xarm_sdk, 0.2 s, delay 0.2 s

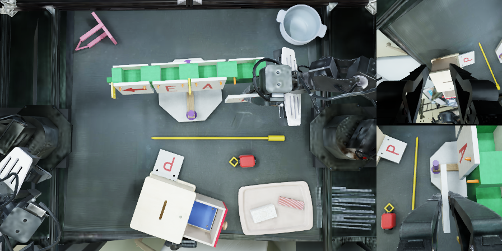R 93 -134 265, -5 70 -71, 100 6 -1, 7. L -97 309 295, -15 -21 -97, 83 -55 -1, 31. Camera 4 -9 862, 4 1 -100, 0 -100 -1
right.set_servo_cartesian([93.2, -133.9, 265.4, -179.2, -44.5, 92.8])
right.set_gripper_position(92)
left.set_servo_cartesian([-96.7, 308.6, 295.4, -179.6, 14.9, 56.4])
left.set_gripper_position(431)

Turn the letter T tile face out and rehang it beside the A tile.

right.set_servo_cartesian([94.3, -135.0, 263.0, -179.0, -44.2, 92.3])
right.set_gripper_position(0)
left.set_servo_cartesian([-99.3, 306.1, 291.4, -179.3, 13.9, 56.7])
left.set_gripper_position(441)
